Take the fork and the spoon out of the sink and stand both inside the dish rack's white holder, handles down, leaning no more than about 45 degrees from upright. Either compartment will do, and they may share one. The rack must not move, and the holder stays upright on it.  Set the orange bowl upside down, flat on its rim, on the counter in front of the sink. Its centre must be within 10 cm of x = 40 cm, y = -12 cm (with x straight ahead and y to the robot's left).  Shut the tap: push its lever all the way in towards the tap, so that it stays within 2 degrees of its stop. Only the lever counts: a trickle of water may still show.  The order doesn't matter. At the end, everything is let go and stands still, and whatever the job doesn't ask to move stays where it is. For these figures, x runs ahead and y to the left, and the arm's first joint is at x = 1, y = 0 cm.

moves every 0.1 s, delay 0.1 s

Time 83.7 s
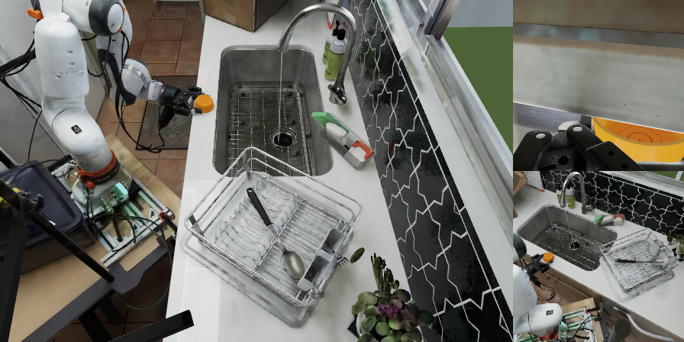C555 R453720478595502470530502595074e387609452

R497495503498499498490
R497495503
R497496503
R497496503
R497496502
R497495502
R497495502
R497495503498499499514
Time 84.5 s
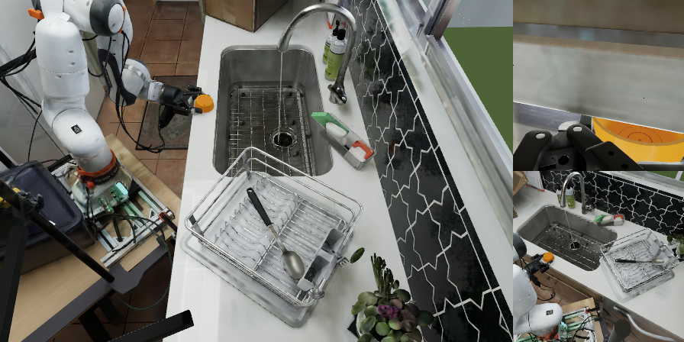C555 R453720479595502470530502595074e388609452

R497495502498499499514
R497495502498499499514
R497495502498499499508
R497495502
